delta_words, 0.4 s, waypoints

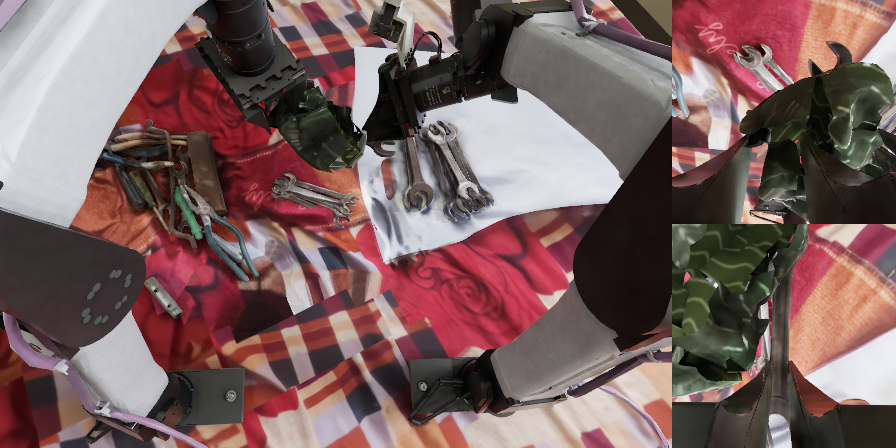R 52 445 274, -85 52 5, 34 49 80, 11. L -74 388 262, -5 99 16, 82 -5 58, 36. Camera 584, 1 96 27, 100 -2 0

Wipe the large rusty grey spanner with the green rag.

R right 24 down 5 away 9 tipaway 2 cw 6 tipright 4 close 11 L left 3 up 6 away 2 tipaway 1 cw 1 tipright 1 close 19
